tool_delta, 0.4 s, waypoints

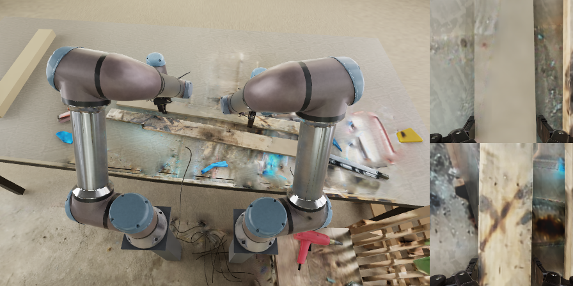R 203 968 739, 1 100 0, -20 0 -98, 74. L -239 970 825, 0 100 0, -19 0 -98, 80. Camera 976, 2 85 53, 100 -2 0

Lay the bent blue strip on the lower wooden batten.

R500500485500500500513 L500500480500500500508
